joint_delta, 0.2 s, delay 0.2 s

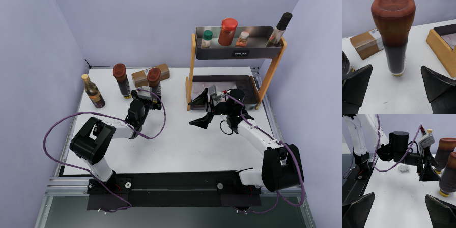R joints 13 77 44 25 -76 -6, 266 -71 240, 1 100 -1, 100 -1 -2, 94. L joints -29 98 38 58 -13 0, 431 120 149, 97 -24 -3, -24 -97 0, 95. Camera -161 19 949, 51 0 -86, 0 -100 0

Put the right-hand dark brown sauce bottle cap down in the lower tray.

R500500500500500500501 L532586599491562504500
